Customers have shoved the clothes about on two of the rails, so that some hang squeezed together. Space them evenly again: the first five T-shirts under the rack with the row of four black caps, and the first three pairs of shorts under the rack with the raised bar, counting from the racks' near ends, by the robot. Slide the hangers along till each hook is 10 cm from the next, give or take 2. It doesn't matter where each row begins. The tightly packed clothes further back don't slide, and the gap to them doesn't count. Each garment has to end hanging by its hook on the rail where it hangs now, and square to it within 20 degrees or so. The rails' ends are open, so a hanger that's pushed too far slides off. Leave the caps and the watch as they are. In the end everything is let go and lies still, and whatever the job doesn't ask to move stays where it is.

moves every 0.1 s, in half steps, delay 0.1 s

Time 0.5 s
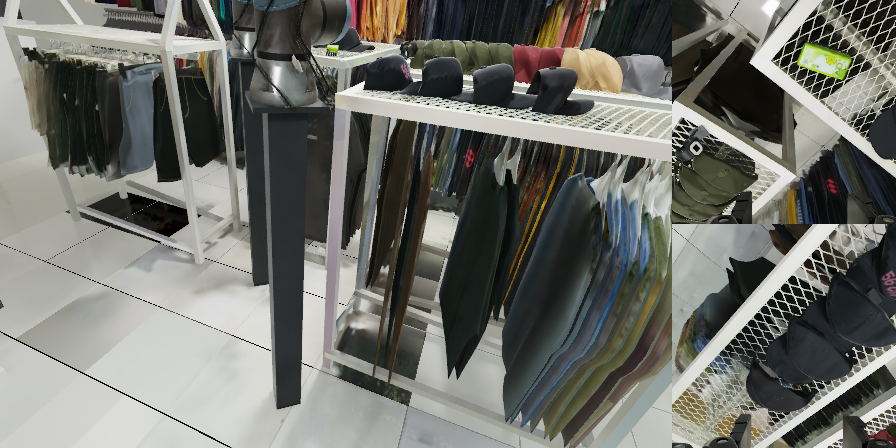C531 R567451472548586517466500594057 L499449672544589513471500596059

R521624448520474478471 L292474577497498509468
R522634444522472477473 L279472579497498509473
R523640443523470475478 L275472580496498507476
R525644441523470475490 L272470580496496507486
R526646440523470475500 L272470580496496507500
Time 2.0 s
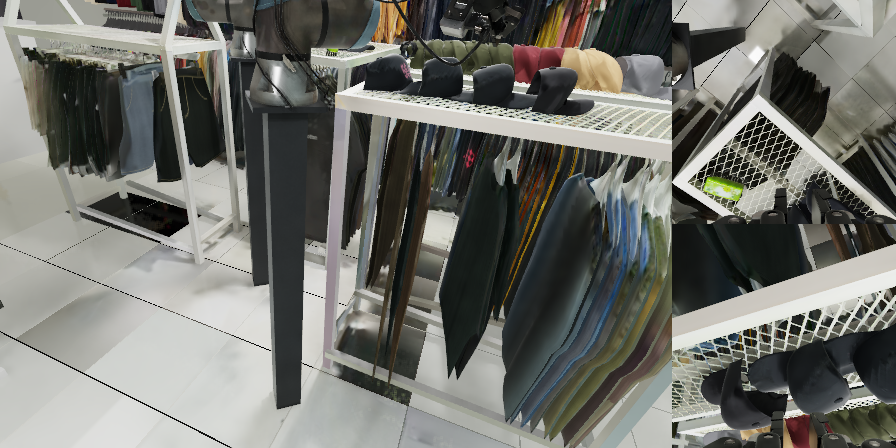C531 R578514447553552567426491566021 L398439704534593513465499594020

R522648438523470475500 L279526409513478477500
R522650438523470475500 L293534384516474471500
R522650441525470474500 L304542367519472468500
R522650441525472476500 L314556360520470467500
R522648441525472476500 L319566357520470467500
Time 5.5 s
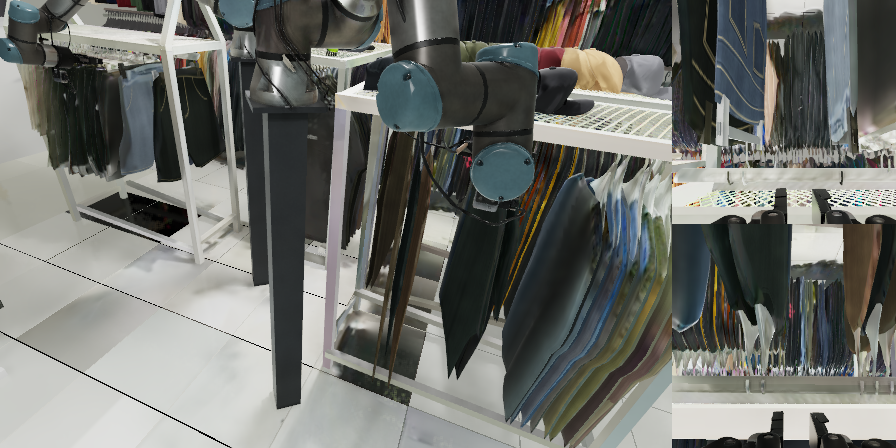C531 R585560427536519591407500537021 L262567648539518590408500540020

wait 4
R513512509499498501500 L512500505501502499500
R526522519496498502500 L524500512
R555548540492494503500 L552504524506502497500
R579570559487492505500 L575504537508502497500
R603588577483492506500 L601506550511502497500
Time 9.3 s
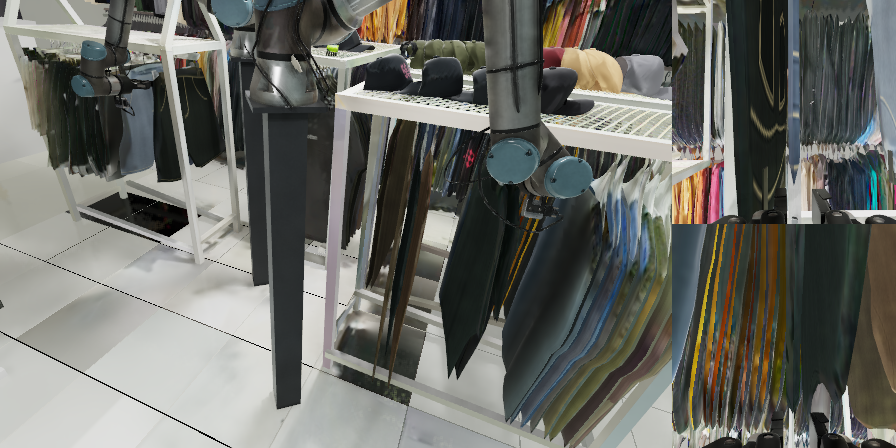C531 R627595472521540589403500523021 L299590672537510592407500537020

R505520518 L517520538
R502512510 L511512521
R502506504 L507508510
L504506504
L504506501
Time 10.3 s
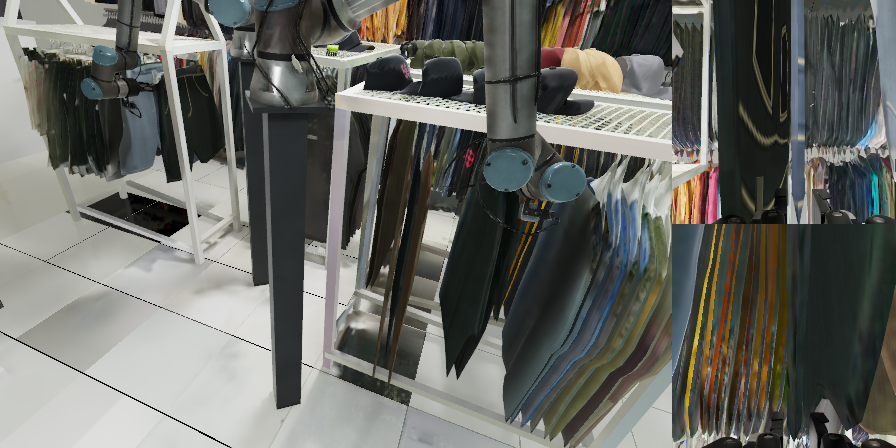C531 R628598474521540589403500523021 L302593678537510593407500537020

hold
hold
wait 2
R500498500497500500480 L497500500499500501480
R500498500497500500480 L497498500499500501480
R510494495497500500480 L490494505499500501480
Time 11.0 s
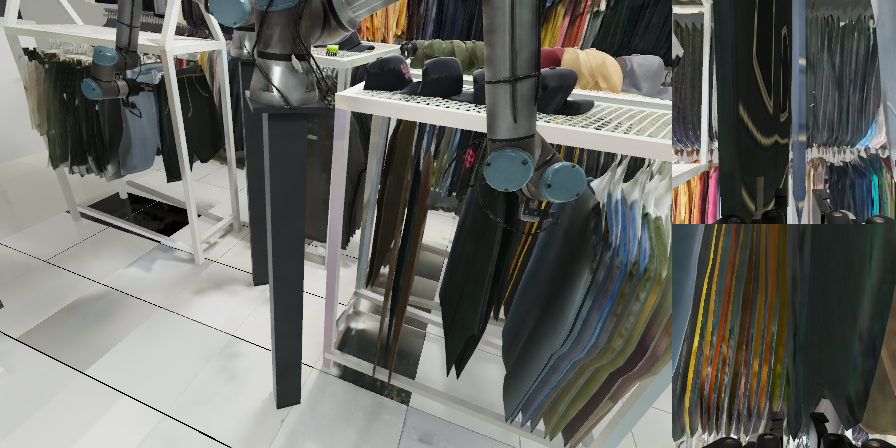C531 R628598474521540589403500523021 L302594678537510593407500537020

R520490494 L485490508
R543490483500502500489 L465490514500502500488
R563490474500504500491 L450492522500502500491
R585494464500506500492 L429494529500504500492
R600498457501508501492 L416498534500504500492
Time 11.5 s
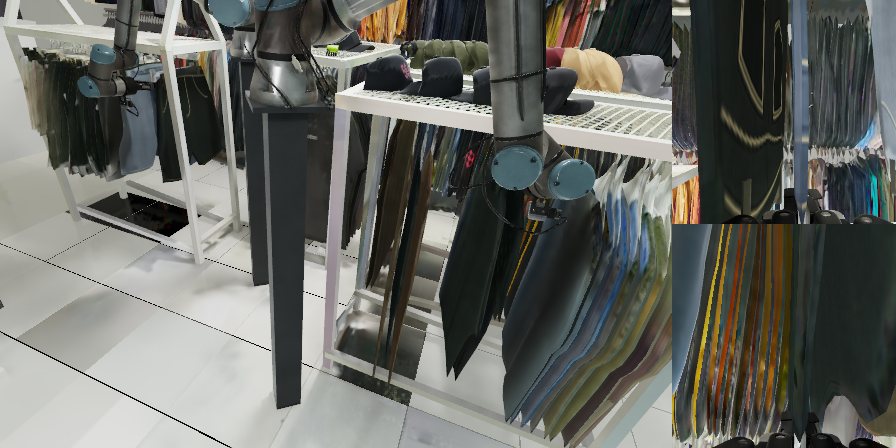C531 R632597473521541589403500523009 L298592679537511592407499537008

R605500455501508501492 L415500536500504497492
R605500455503508500492 L415500536501504499492
R589504463501508499492 L429504529
R572506469501506499492 L441506525500504500492
R549506480 L461506518
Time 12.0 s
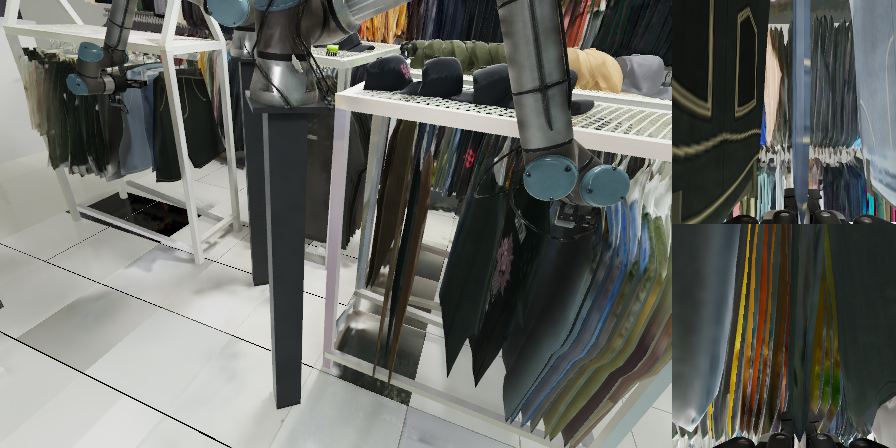C531 R647597466525541588404500527009 L286592684539511592408500539008

R529506489 L476506514
R515504495 L488506508
R507504498 L496504504
R503502500 L500504503
hold
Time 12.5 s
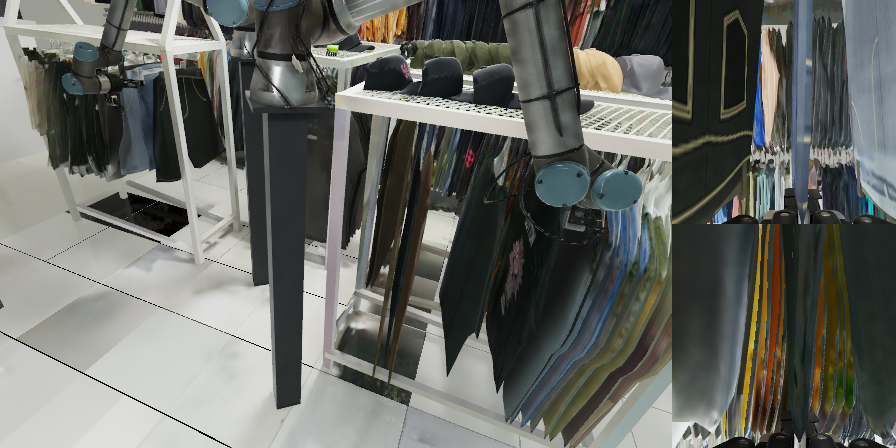C531 R652598464526541587404500529009 L282593685540511591408499540008

hold
hold
R500500500500500500522 L500500500501500499522
R500500500500500500522 L500500500500500500522
R497486489500500500522 L494492486500500500522
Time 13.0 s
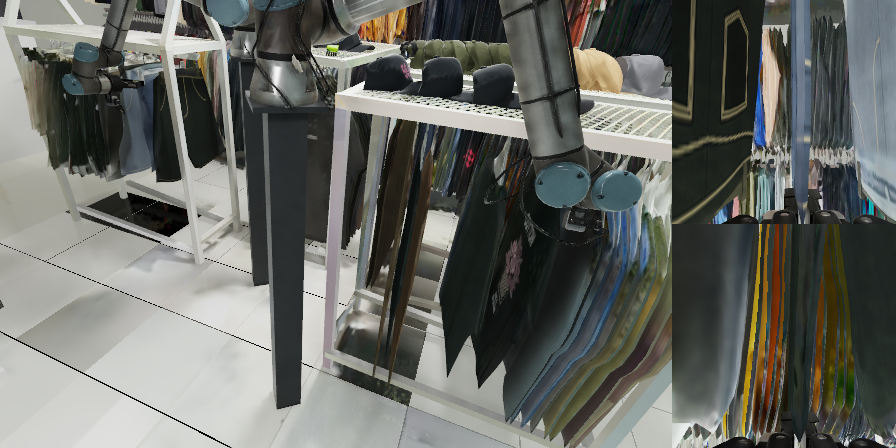C531 R652598464526541588404500529009 L282593686540511591408500540008

R494474478501500501522 L488486472500500500522
R487448455503500500516 L475474444501500499518
R482426437 L465462421
R455416437504498498500 L447448410503498500500
R430410443 L436438405
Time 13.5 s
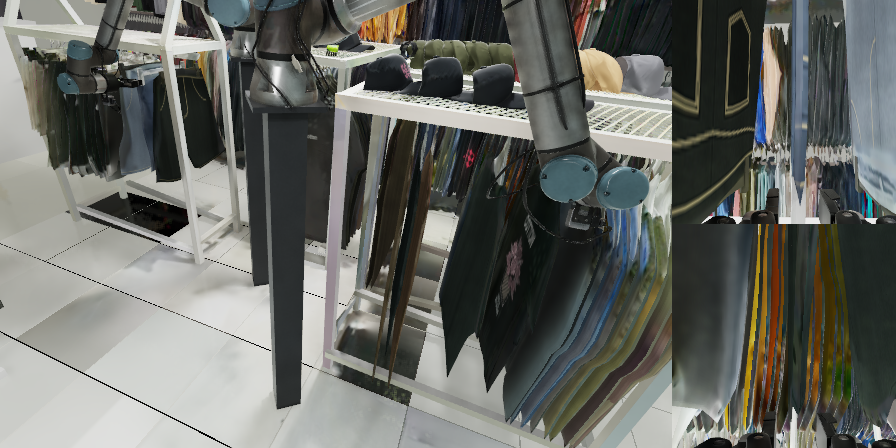C531 R651593460526540588404499529031 L280591680540510591409500540030

R390432480504496498500 L409424440504496498500
R359454514503494497500 L387414474506496497500
R344474541501494499500 L376410507506496497500
R339486555501494499500 L372410529507494498500
R360492553 L389422534504494498500
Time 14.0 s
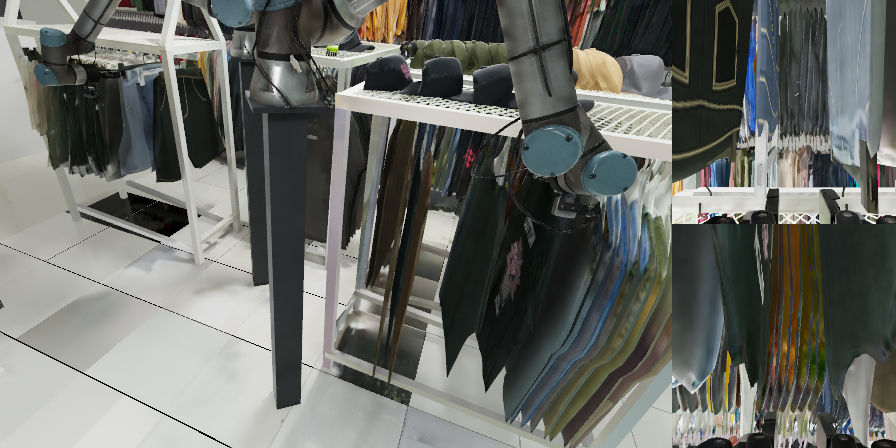C531 R634584458524538589404500527030 L266580673539508592408500539030

R384496545 L411436534504496498500
R422496531 L439456525
R453498519 L464472515
R475498509 L479486508
R486498503 L489492503
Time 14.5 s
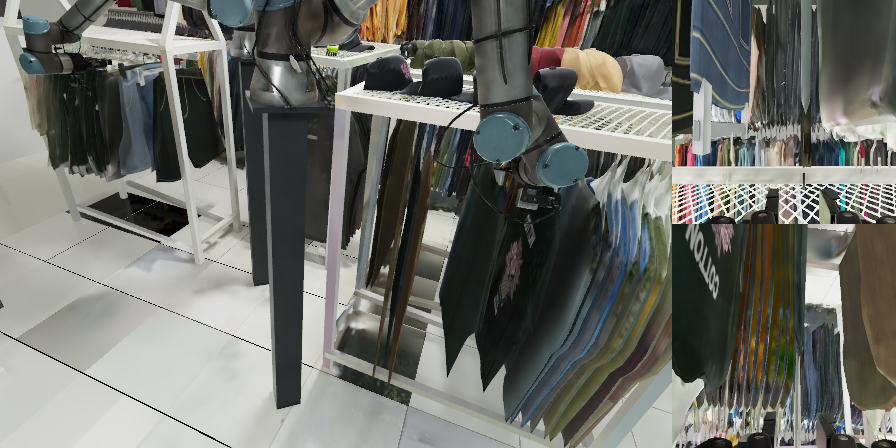C531 R619584465523537590403500525030 L254571677537505593407500537030

R494498500 L494496500
R496498499
hold
hold
hold
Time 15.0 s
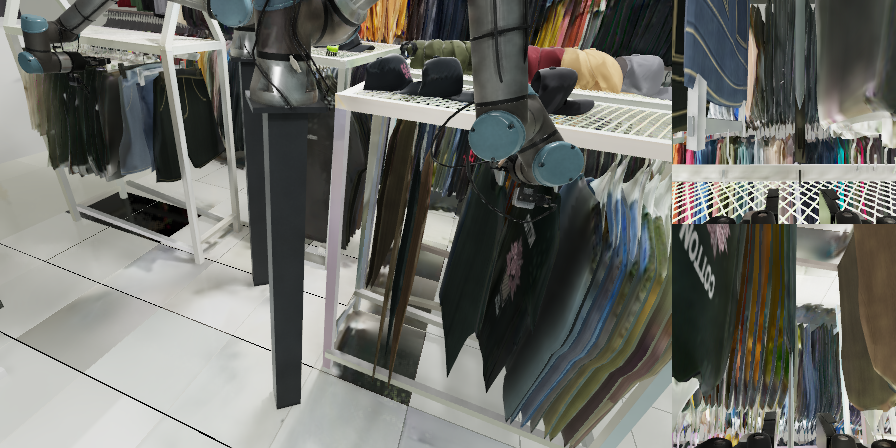C531 R617584465523537590403500525030 L253570678537505593407500537030

hold
hold
hold
hold
hold
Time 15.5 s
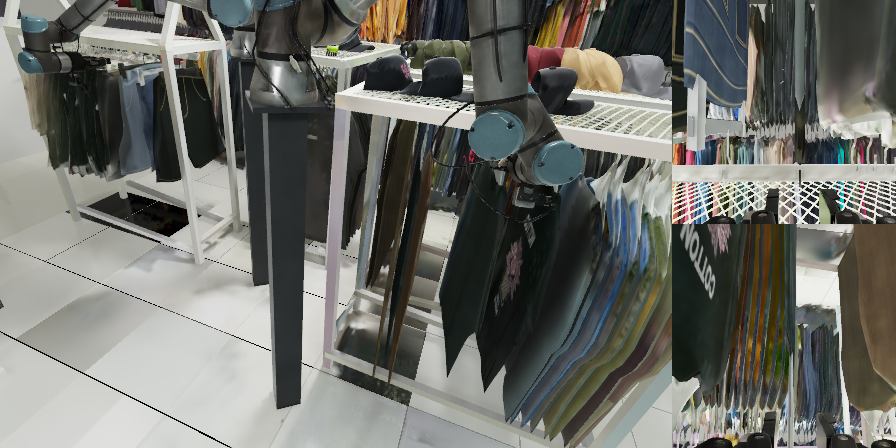C531 R617583465523537590403500525030 L253571678537505593407500537030

hold
R504508507499498501500 L500518503
R505516515 L500536506499500501500
R508530527 L503572514496500502500
R508544538497498500500 L505602521494500503500
R510552545 L511612541494500503500
R512558549496498502500 L518614557494500503500
R513560550 L523594576
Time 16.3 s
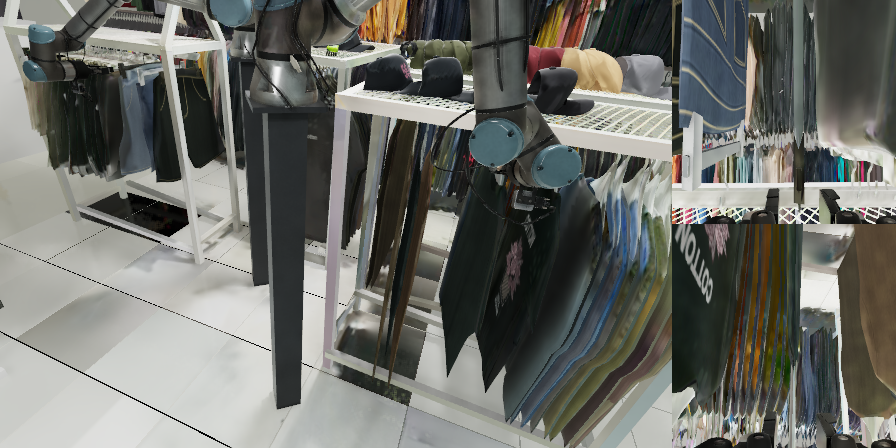C531 R619588468522539590403500524030 L253581680537508593407500537030

R512560552 L527576588496500502500
R512554546496498502500 L529556587
R510548542 L527542583
R507536531 L521526560
R504524520 L511512541
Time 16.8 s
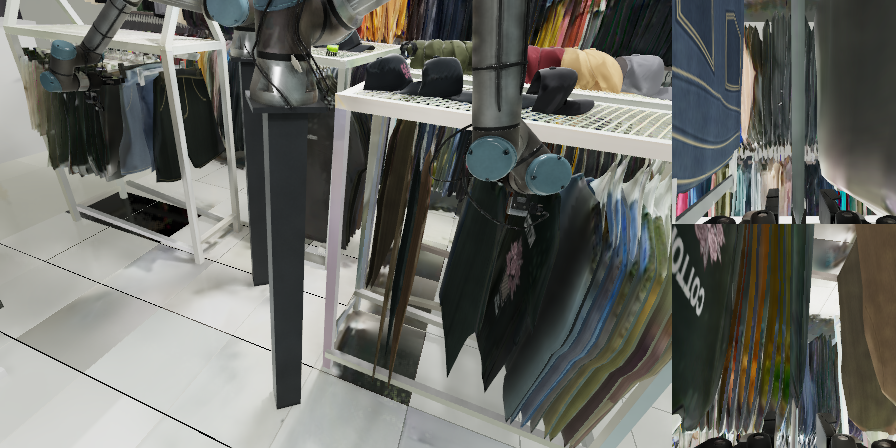C531 R621596475521540589403500523030 L257593692537510593407500537030

R502514513 L505504524
R499508507 L502500513
R499504504 L499498507
R499504504 L499498504
R497502503 L499498501
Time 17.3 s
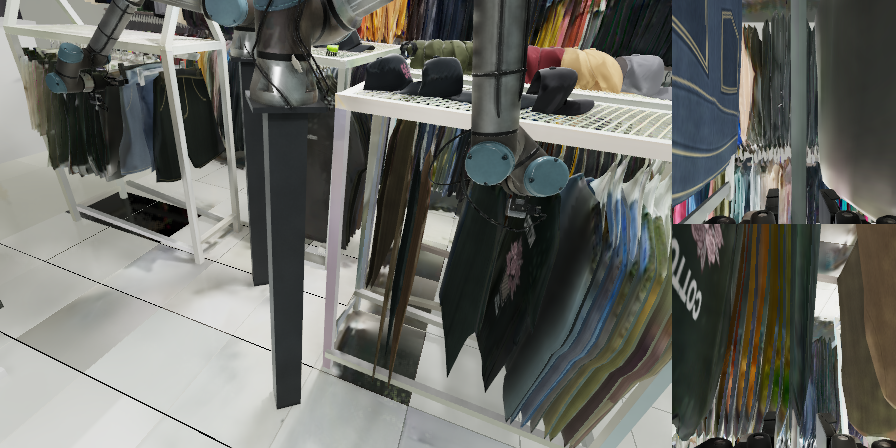C531 R621598477521541589403500523030 L258594695537510593407500537030

hold
hold
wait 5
R501500499500500500470 L500500500497500500470
R501500499500500500470 L501500499497500500470
R503498500500500500470 L503500500497500500470
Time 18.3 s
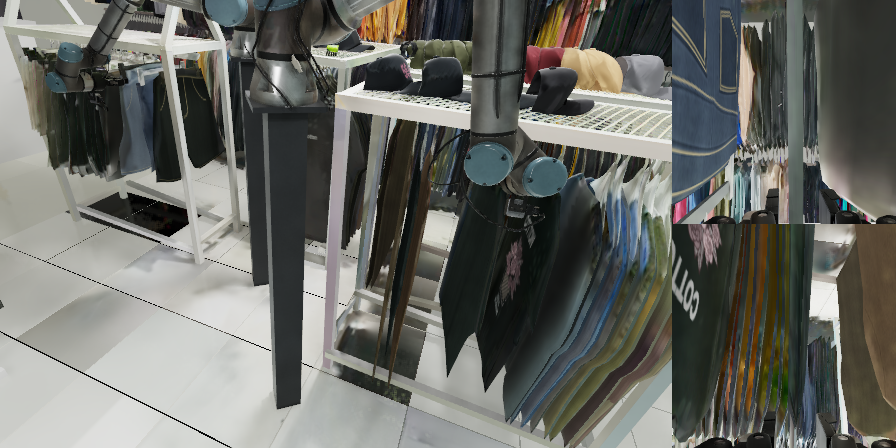C531 R621598478521541589403500523030 L258594696537510592407500537030

R504498498
R510494495500502500480 L513498495500504500478
R515490492500502500491 L521498492500508500490
R532490486500506500492 L518498492500508500491
R545492481500510500492 L514496494500506500492
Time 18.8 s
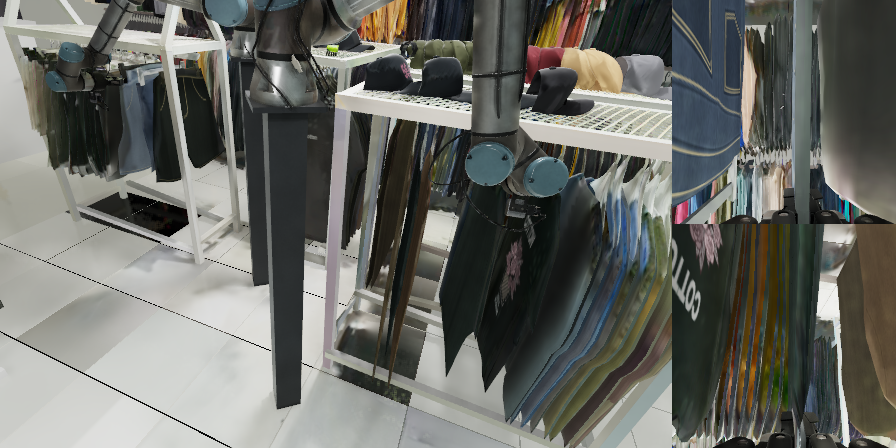C531 R622598477521541589403500523009 L259594695538511592408500538009

R547496478500510500492 L508498497501504501492
R546502480500510500492 L504498498
R532506486500508500492
R521506492
R511504497
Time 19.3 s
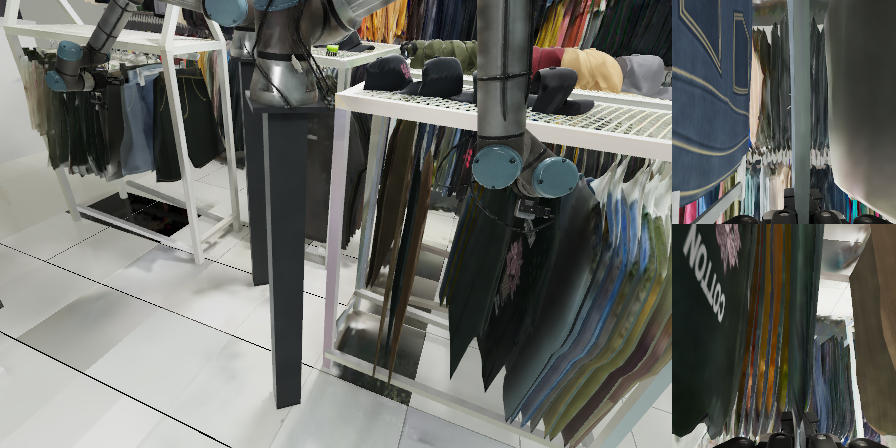C531 R628598474526541588404500528009 L261593694540511591408500540008

R506502500
hold
hold
hold
hold
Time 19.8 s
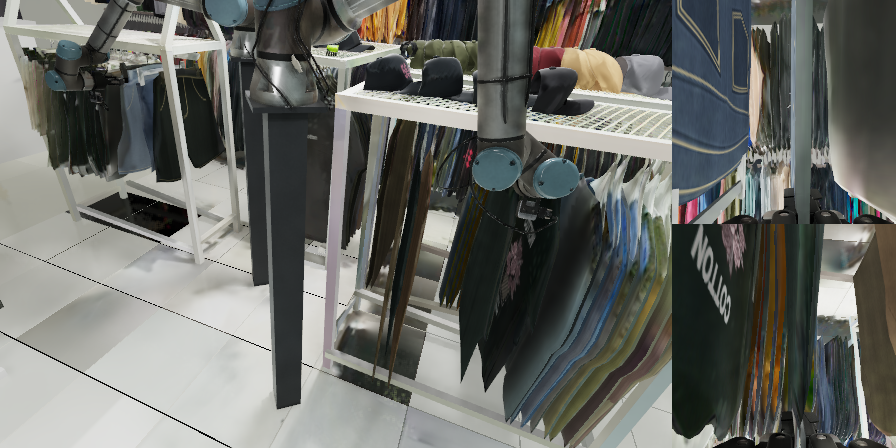C531 R629598474526541587404500529009 L260593694540511591408499540008

hold
R500500500500498500514 L500502500500500497537
R499500499500498500512 L500500500499500499537
R495486487501500499512 L495496487500500497537
R492474476501500499512 L491490478500500500537
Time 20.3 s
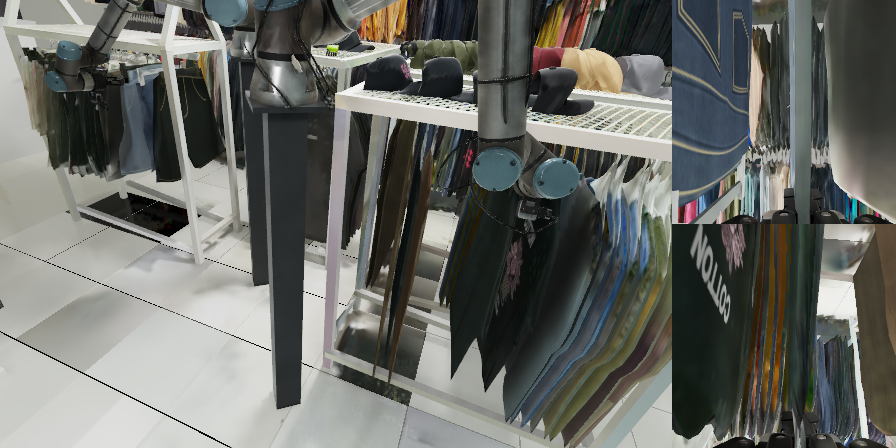C531 R629598474526541587404500529010 L260593694540511591408500540011

R487448455504500498508 L481480455501500499531
R482426437 L474470437503500500517
R457416438504500498500 L467462421
R431412444504500498500 L461456409
R390432480504498498500 L469446398
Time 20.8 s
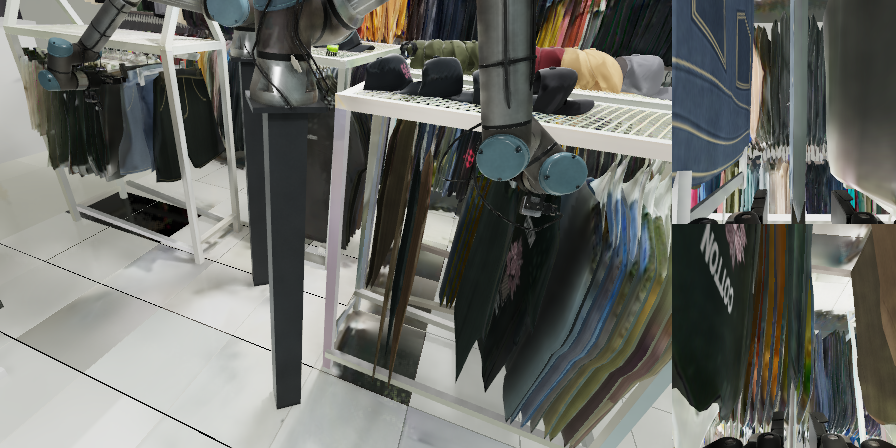C531 R626590468526539588404500528020 L257590688540510591408500540046

R359454514 L478440389499500501500
R336474544501496499500 L499428381496500502500
R323486562 L514420376494500503500
R316492572500496500500 L524408372492500506500
R313496578 L533406370490500505500
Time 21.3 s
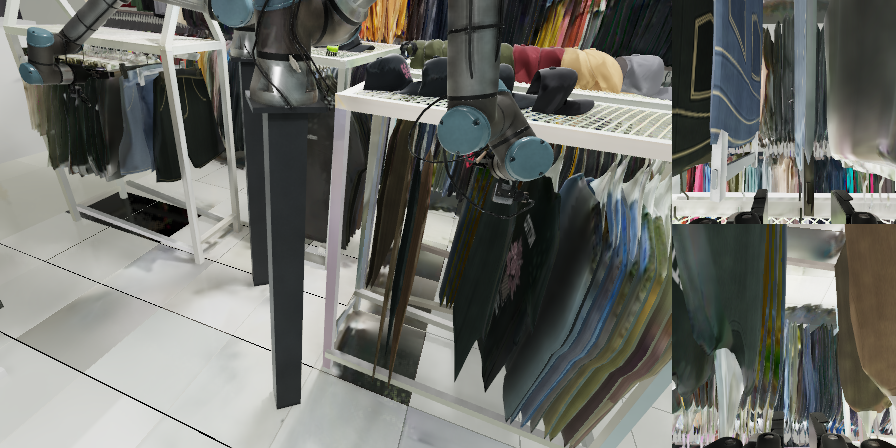C531 R603584471525538589404500527020 L256581669540511591408501540045

R320498576500496500500 L534412378492500506500
R329498573 L534416387492500506500
R358498562 L529430407493500504500
R383498550 L524442424493500504500
R422498534 L517460450
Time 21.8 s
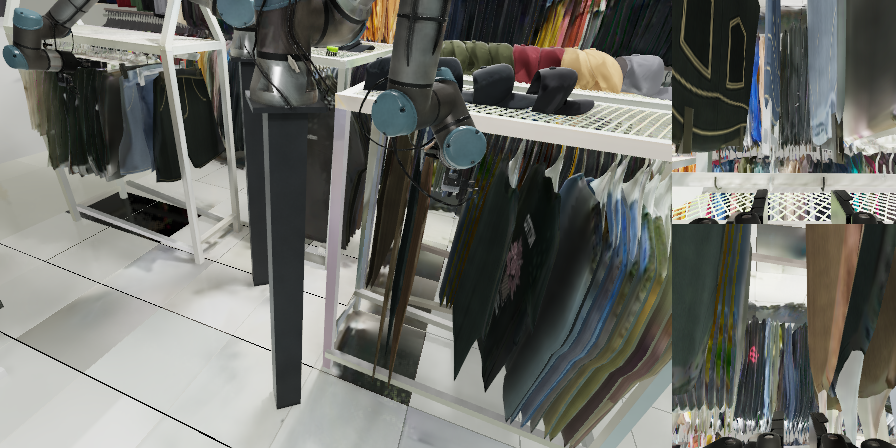C531 R579584481523537590403500525020 L260570654539516591408500540045

R453498519 L510474468
R475498509 L505484483
R487498505 L503488491
R494500503 L500492494
L500492497
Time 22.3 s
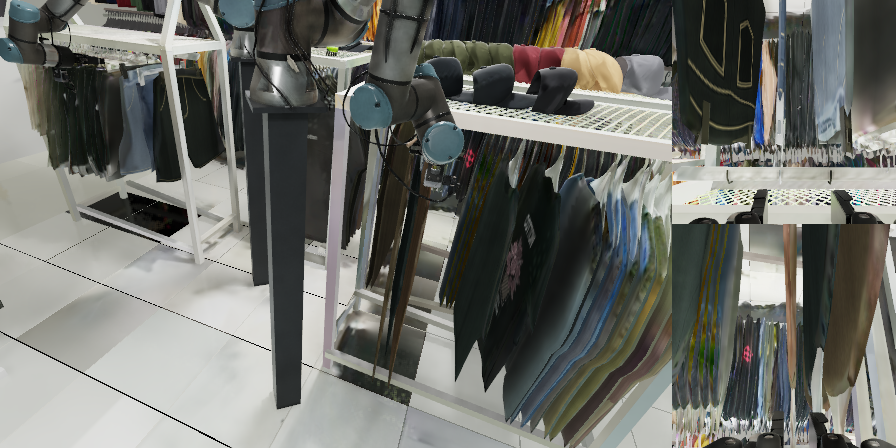C531 R572584484523537590403500525020 L262566649539518590408500540045

L499496499
hold
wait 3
R503510508500498500500
R505522518499496501500
R508540535497494500500
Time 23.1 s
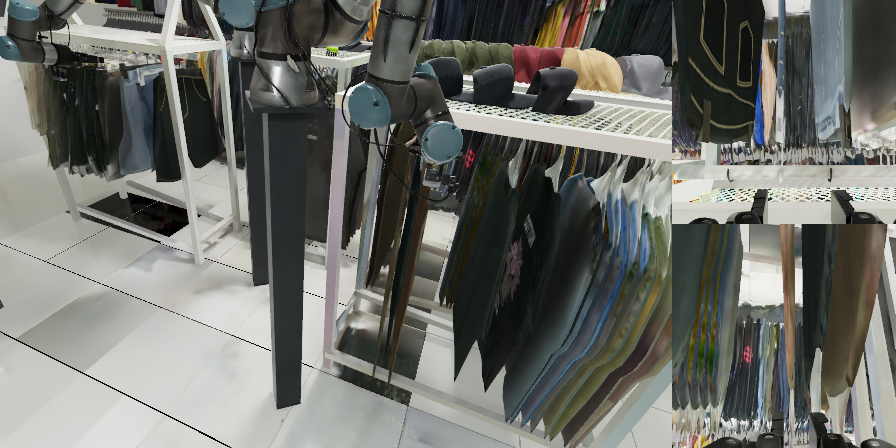C531 R572584484523538590403500525020 L262565648539518590408500540045

R513554548496494502500
R515564557496494502500
R515570563496494502500
R513566559497494500500
R512562555497494500500
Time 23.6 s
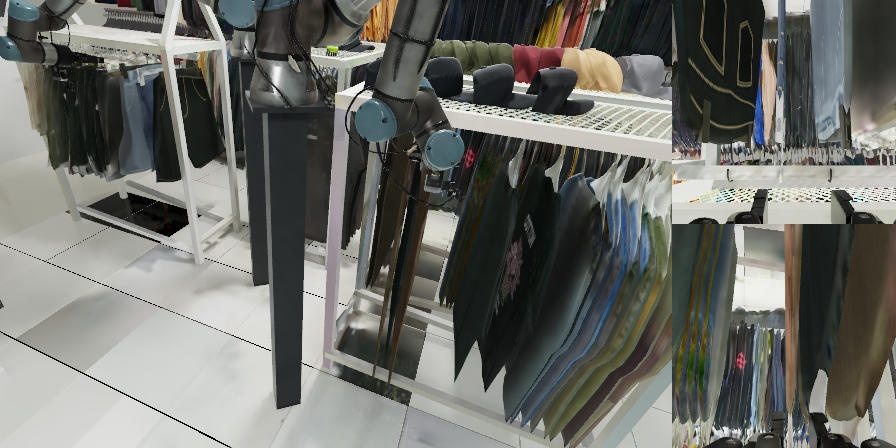C531 R573592491520540590403500522020 L262566648539518590408500540045

R510544539
R505530527
R503516514
R502508507
R502504504
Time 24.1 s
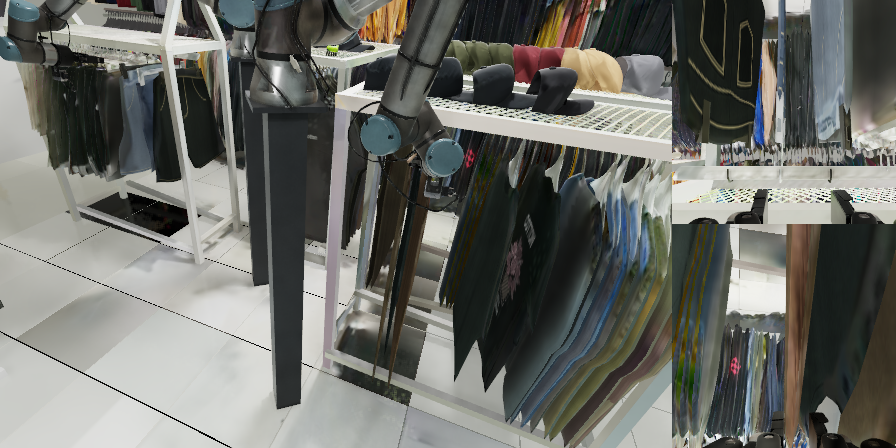C531 R575598497518541590402500520020 L262566648539518590408500540045

hold
hold
hold
hold
R500500500500500500480
R500500500500500500480
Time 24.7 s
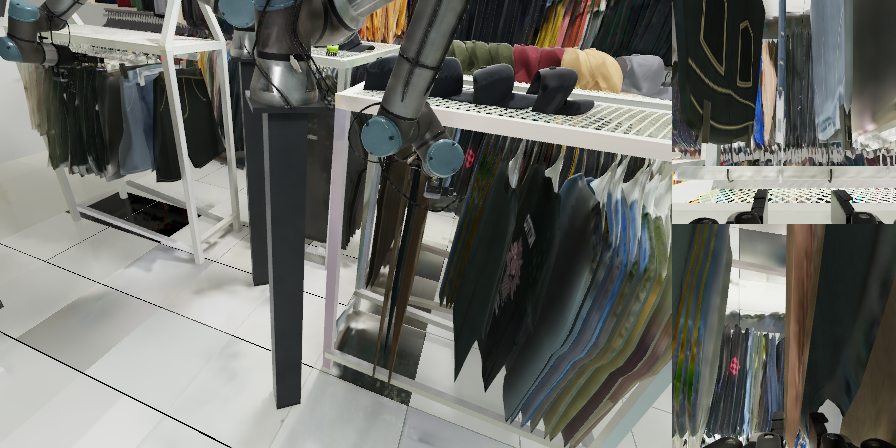C531 R575599497518540590402500520020 L262566648539518590408500540045

R512494492500502500480
R525490488
R556490475500504500489
R584490463499506499492
R610492452499510499493
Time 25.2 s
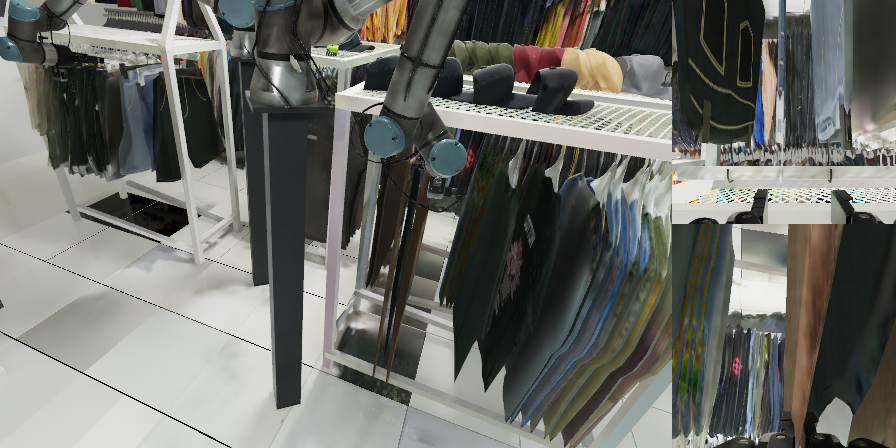C531 R578598496519540589402500521008 L262566648539518590408500540045

R628494444500510500493
R635496443500512500493
R637496441500512500493
R617498450500510500493
R596502458500508500493
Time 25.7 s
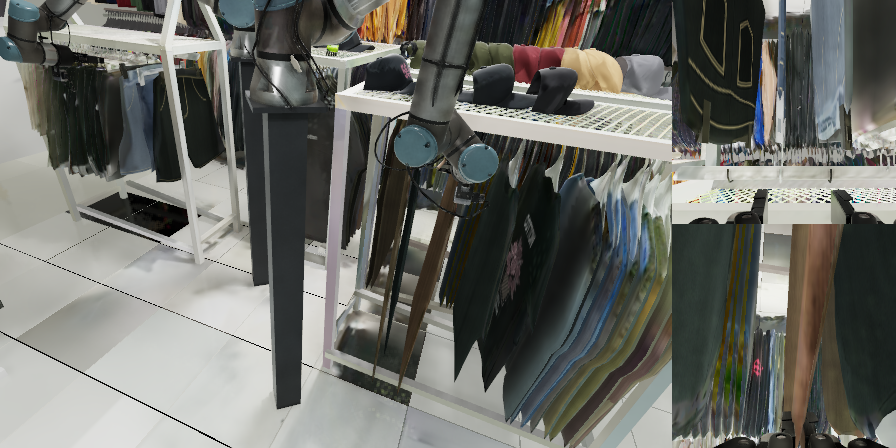C531 R596598488524541588403500526008 L262566648539518590408500540045

R564504472
R540502483
R522502491
R511500497
R504500498
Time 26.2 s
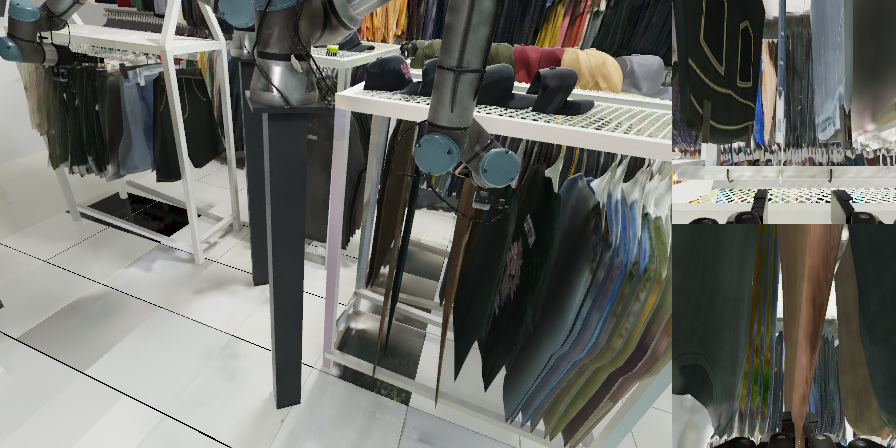C531 R606598484526541587404500529008 L262566648539518590408500540045

hold
hold
hold
hold
R500500500500500500514
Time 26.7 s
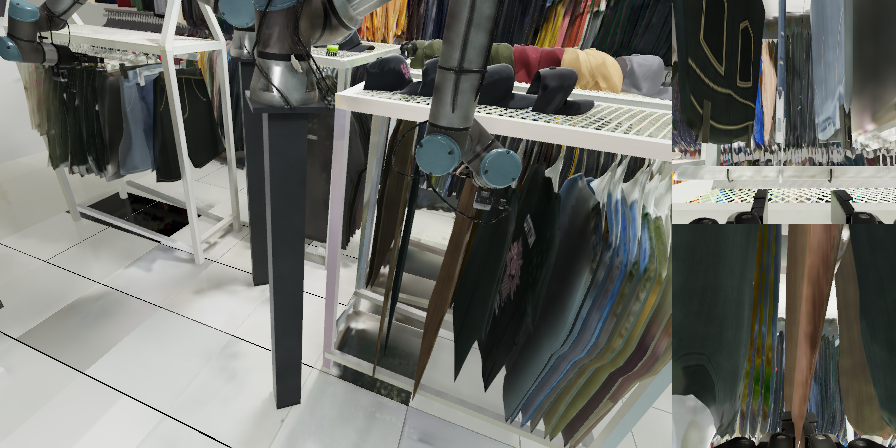C531 R606598484526541587404500529008 L262566648539518590408500540045

R500500500500500500513
R497484486500500500513
R492470473501500499513
R484440450504500498509
R478418430
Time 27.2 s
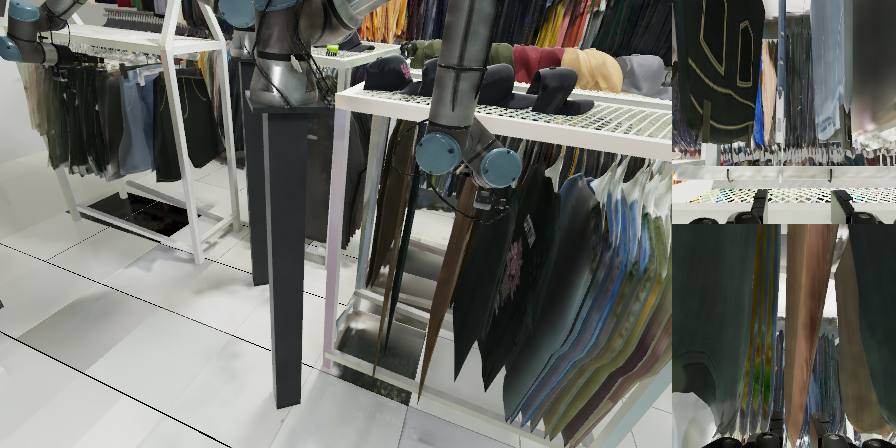C531 R606597483526540588404500529021 L262566648539518590408500540045

R440414441504498498500
R404416460504498498500
R363440501504496498500
R331462534503494497500
R318480558501494499500
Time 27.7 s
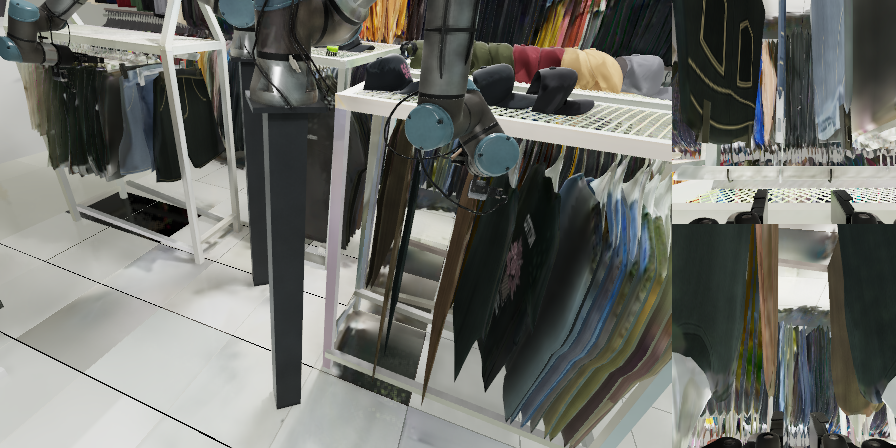C531 R595585476526538589404499528021 L262566648539518590408500540045

R314490570501494499500
R341494565
R368496557500494500500
R409496539
R444498525
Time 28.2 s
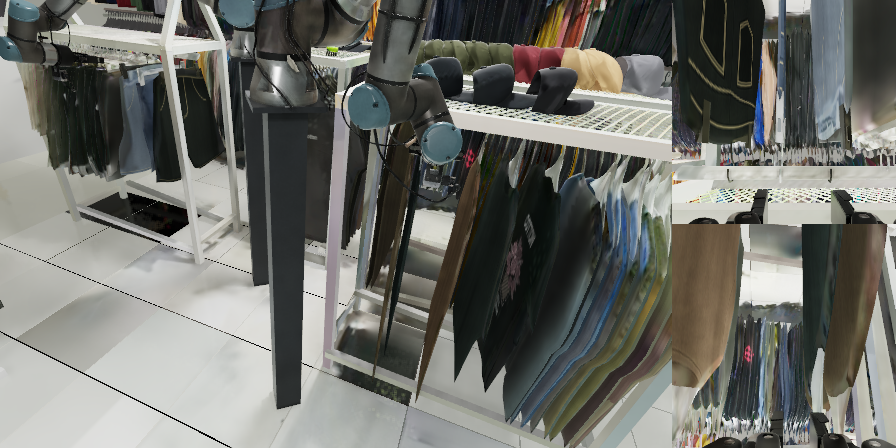C531 R570584485523537590403500525021 L262566648539518590408500540045

R469500512
R486500506
R492500503
R496500502
hold
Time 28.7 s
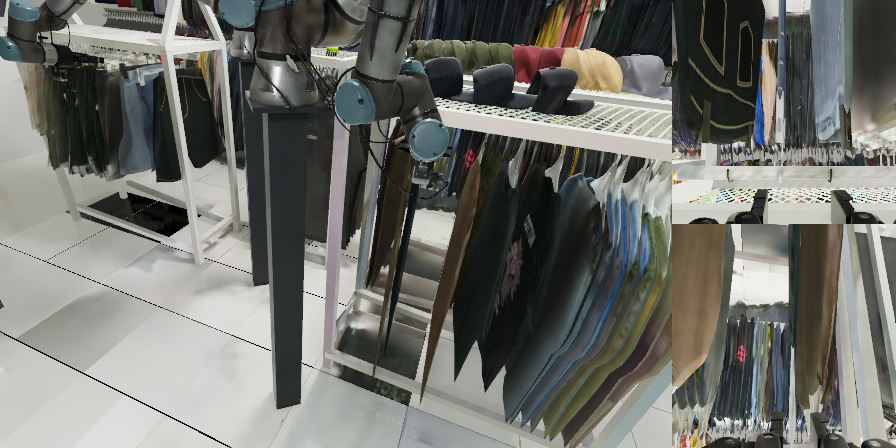C531 R565584487522537590403500524021 L262566648539518590408500540045

hold
hold
hold
hold
hold
